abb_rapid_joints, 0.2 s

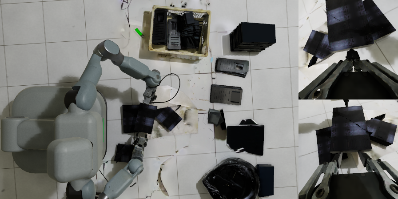R joints -60 51 -16 94 0 -19 -35, 296 -36 96, 15 61 -78, 97 -23 0, 52. L joints 40 -40 28 -79 8 -15 53, 344 171 99, -7 -55 -84, -92 36 -16, 0. Camera 299 240 2021, 3 -2 -100, 100 -1 3
T_ROB_R: MoveAbsJ [-60.5,50.5,-16.5,93.9,0.2,-18.8,-35.1], vmax, fine, tool0;
T_ROB_R: g_MoveTo 52.0;
T_ROB_L: MoveAbsJ [39.6,-40.1,27.8,-78.7,8.2,-15.3,52.9], vmax, fine, tool0;
T_ROB_L: g_MoveTo 0.0;

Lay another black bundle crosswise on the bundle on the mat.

T_ROB_R: MoveAbsJ [-61.4,53.2,-14.5,94.0,2.2,-19.6,-32.0], vmax, fine, tool0;
T_ROB_R: g_MoveTo 50.5;
T_ROB_L: MoveAbsJ [35.8,-44.3,28.5,-75.4,11.0,-18.1,54.1], vmax, fine, tool0;
